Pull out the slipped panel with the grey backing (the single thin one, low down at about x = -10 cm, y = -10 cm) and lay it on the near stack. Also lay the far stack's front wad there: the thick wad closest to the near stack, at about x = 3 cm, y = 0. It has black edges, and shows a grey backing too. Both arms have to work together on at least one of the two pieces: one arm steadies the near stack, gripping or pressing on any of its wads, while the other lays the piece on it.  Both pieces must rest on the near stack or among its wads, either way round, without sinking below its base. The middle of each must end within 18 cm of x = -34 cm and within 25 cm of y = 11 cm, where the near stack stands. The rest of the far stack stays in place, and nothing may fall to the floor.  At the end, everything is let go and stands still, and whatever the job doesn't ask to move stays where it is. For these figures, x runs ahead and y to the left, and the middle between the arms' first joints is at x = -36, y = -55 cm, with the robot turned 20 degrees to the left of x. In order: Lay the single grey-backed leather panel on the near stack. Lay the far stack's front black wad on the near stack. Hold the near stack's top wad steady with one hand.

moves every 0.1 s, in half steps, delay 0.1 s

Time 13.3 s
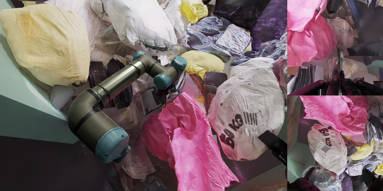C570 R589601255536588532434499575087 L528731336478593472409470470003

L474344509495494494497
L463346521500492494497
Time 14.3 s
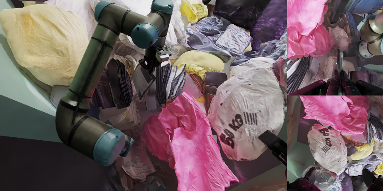C570 R589601255536588532434499575087 L508669347490595471410479461003

L393430532505494490497
L376454534505494488497
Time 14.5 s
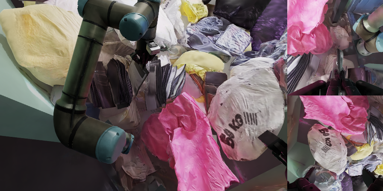C570 R589601255536588532434499575087 L499662350494596472411482459003

L367466533507496486497
L354484534507496483497
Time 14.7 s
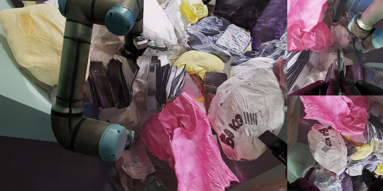C570 R589601255536588532434499575087 L488658353498597474411487457003

L349494533505496485497
L343502533507496483497
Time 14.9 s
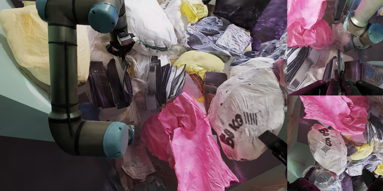C570 R589601255536588532434499575087 L471656357505597476411493455003

L344500534507496486497
L346502533507496483497
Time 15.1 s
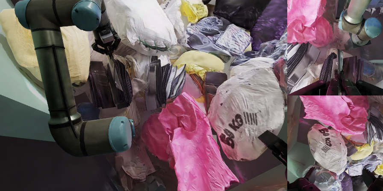C570 R589601255536588532434499575087 L457656360509597479411499454003

L347504535505496485497
L367532523505496485497
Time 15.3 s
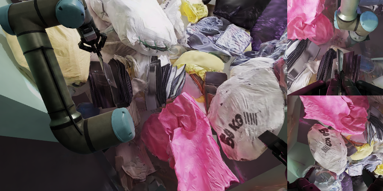C570 R589601255536588532434499575087 L447656363513597480412502453003

L387558513504498486497
L425570502502500487497
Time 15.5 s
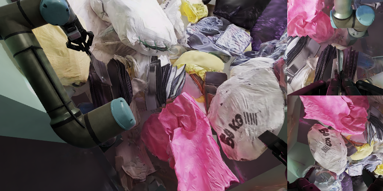C570 R589601255536588532434499575087 L435659365518597482412507453003

L448560501502500490497
L477536498
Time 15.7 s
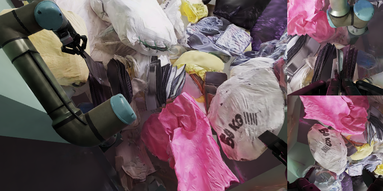C570 R589601255536588532434499575087 L427667365522596483413512453003

L490516498
hold
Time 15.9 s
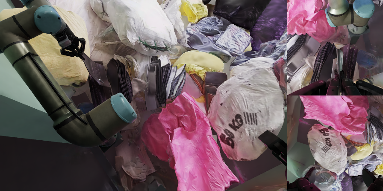C570 R589601255536588532434499575087 L426669365523596483413512452003

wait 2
L499514498
L495528497
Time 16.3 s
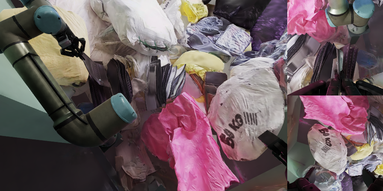C570 R589601255536588532434499575087 L426669365523596483413512452003

L486564493502500499497
L481588490
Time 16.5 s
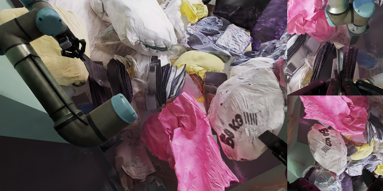C570 R589601255536588532434499575087 L425673365523596483413513452003

L477612488502500496497
L477616488
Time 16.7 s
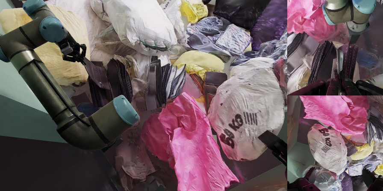C570 R589601255536588532434499575087 L424681364524596484413513453003

L477610488
L481600490502500499497
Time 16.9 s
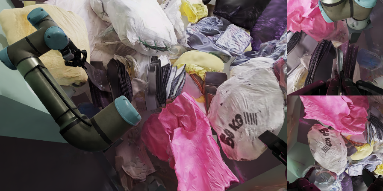C570 R589601255536588532434499575087 L421691363525595484413515453003

L485584495
L489578496
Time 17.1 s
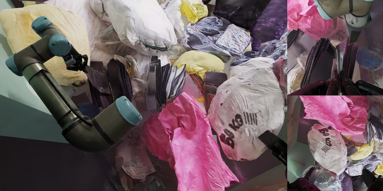C570 R589601255536588532434499575087 L419702362525595484413515453003

L496560498
L497550497
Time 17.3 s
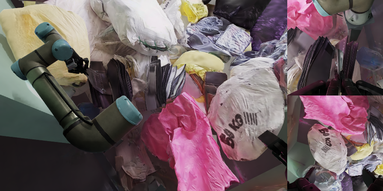C570 R589601255536588532434499575087 L419707362526595484413516453003

L499532498
L500524500
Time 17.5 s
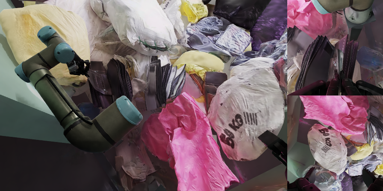C570 R589601255536588532434499575087 L419711362526595485413515453003

L500512500500500500532
L502508499500500500532
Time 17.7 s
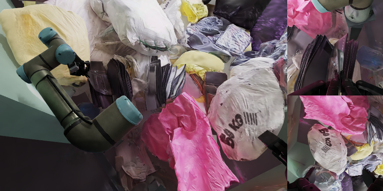C570 R589601255536588532434499575087 L419712362525596485413515453003

L500502500500500500532
L500500500500500500518
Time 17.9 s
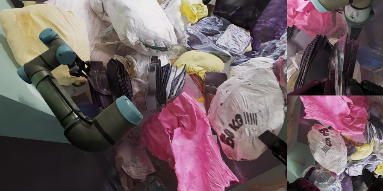C570 R589601255536588532434499575087 L419713362525595485413515453023

L500500500500500500506
hold
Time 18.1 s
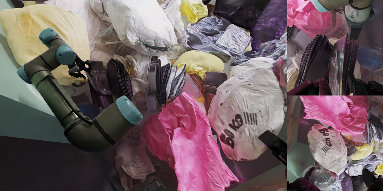C570 R589601255536588532434499575087 L419713362525595485413515453035

hold
hold
L500488503500500500531
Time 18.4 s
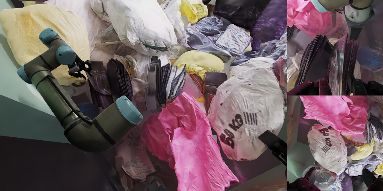C570 R589601255536588532434499575087 L419713362525595485413515453035

L498476504500500500531
L499444508500500500529
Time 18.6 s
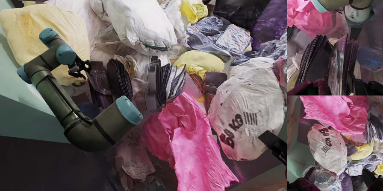C570 R589601255536588532434499575087 L418711362525596485413515453050

L499424511500500500516
L542430521
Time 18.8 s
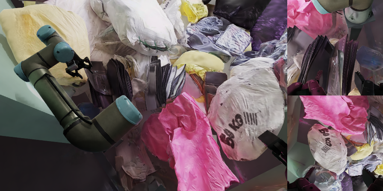C570 R589601255536588532434499575087 L418707362525596485413515453064

L583456529
L632486536
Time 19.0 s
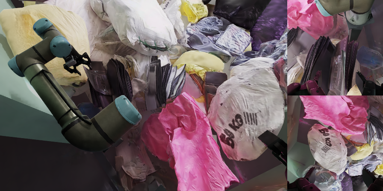C570 R589601255536588532434499575087 L425700365525595485413515453066

L645496539
L655512538501504504500
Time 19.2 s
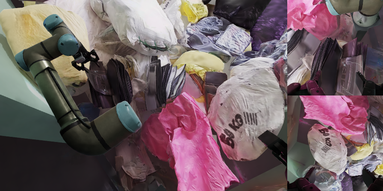C570 R589601255536588532434499575087 L434699368525596485413515453066

L653522536501506507500
L649538535502512514500
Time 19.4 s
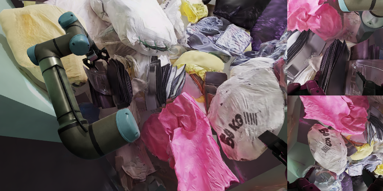C570 R589601255536588532434499575087 L448700371524596485413514454066

L647548532502514517500
L644558529503518521500
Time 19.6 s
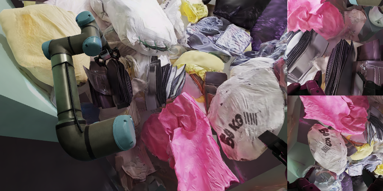C570 R589601255536588532434499575087 L461703375519597485410511457066

L644562529504518523500
L644564529504518523500
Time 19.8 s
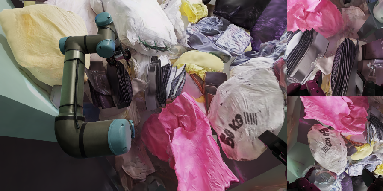C570 R589601255536588532434499575087 L474709377512598485408505462066

L642564530504518523500
L642562530504518523500
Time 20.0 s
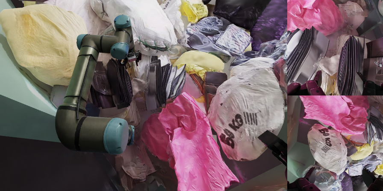C570 R589601255536588532434499575087 L490716381502599486405497469066

L642564530505520524500
L642564530505520524500
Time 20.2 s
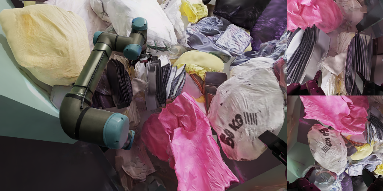C570 R589601255536588532434499575087 L500720383496599487404492473066

L642564530505518524500
L641562531504518523500
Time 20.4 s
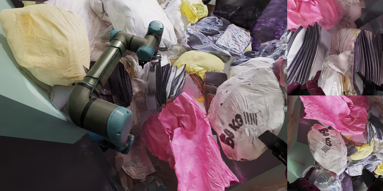C570 R589601255536588532434499575087 L512726386487599490403485479066

L640564530504518523500
L620568526503516521500
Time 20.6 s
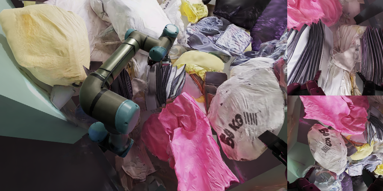C570 R589601255536588532434499575087 L525731388480598492404479484066

L603576521503514519500
L568584515502512514500
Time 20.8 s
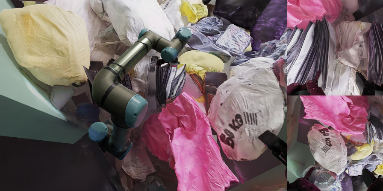C570 R589601255536588532434499575087 L536737391473596494405472489066

L550588512502510511500
L514596507502506509500
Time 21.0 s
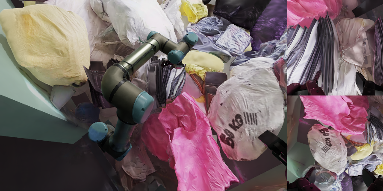C570 R589601255536588532434499575087 L543747393468595496406468493066

L494602502
L472610498
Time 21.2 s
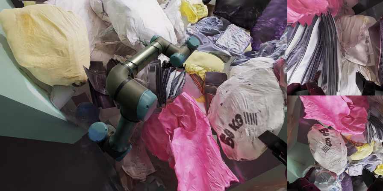C570 R589601255536588532434499575087 L544753393466594497406466493066

L463612497
L466592498
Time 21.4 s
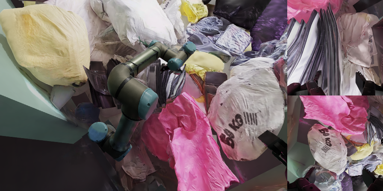C570 R589601255536588532434499575087 L541763393466594498406466493066

L473570497
L487536498
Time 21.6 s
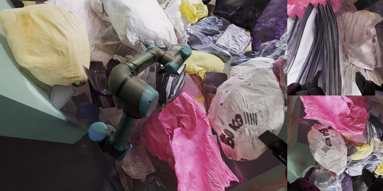C570 R589601255536588532434499575087 L538772393466594498406466493066

L493518498
hold
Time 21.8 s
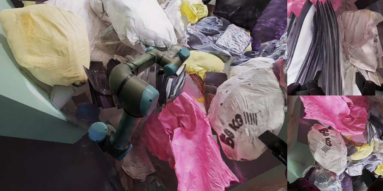C570 R589601255536588532434499575087 L537774393466594498406466493066

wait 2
L496508498
L493514498
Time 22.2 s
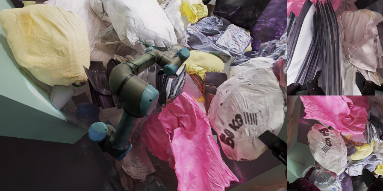C570 R589601255536588532434499575087 L537774393466594497406466493066

L487532498
L485544497
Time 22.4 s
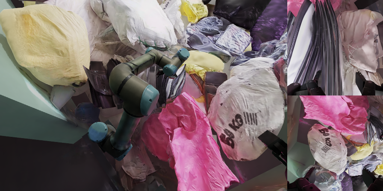C570 R589601255536588532434499575087 L536776392466594497406466493066

L480554496
L480554496
